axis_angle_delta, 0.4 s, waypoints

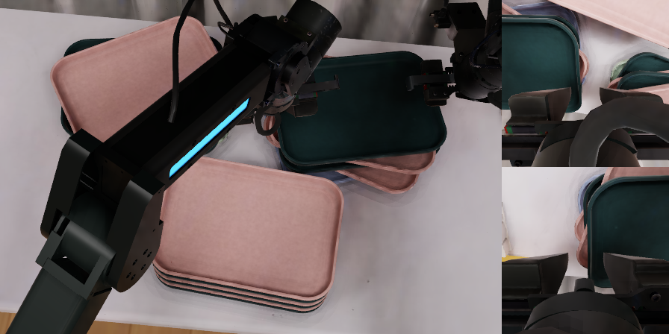R 516 -290 99, 31 11 -94, -13 99 7, 39. L 489 -43 99, 36 0 -93, -15 99 -6, 39. Camera 0 1 898, 44 -2 -90, 1 -100 3

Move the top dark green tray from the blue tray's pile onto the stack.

right position: 0.3 0.8 0.2; rotation: 0.85 -0.16 0.50 1.8; gripper: 4.0
left position: -0.3 -1.0 0.1; rotation: -0.95 0.28 -0.09 2.3; gripper: 4.0
